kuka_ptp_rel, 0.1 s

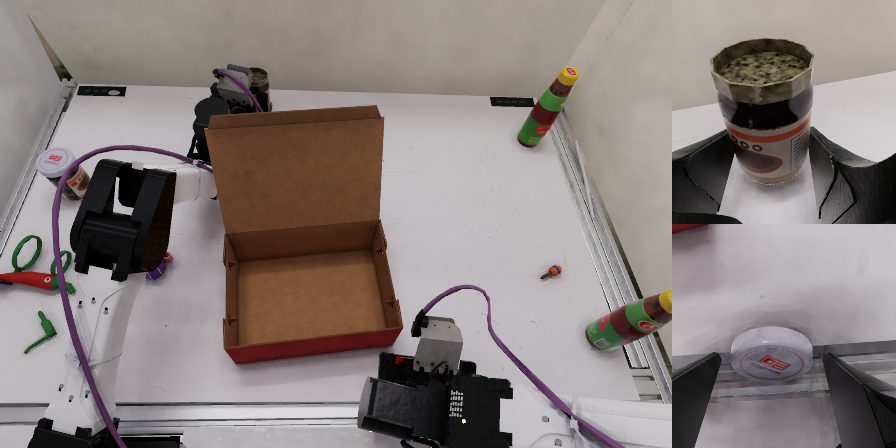R joints 76 70 31 -45 25 82, 82 -143 12, 43 -2 -90, -11 -99 -3, 86. L joints -13 152 103 48 2 0, 685 144 56, 97 -25 -1, -25 -97 0, 60. Camera -1 5 702, 51 -4 -86, -2 -100 4

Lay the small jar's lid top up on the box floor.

R: GRIP(82.1)
L: GRIP(18.3)
